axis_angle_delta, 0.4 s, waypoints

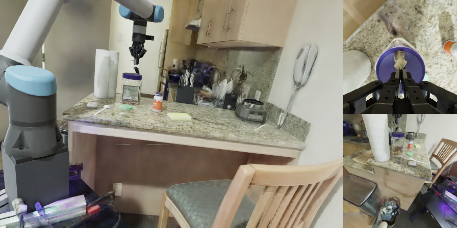R 630 314 249, -1 -1 -100, 5 -100 1, 3. Camera -202 -661 346, 75 59 -29, 65 -75 15

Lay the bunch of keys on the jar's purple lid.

position: -2.3 -0.1 -0.8; rotation: 0.31 -0.95 -0.02 0.3; gripper: 0.0
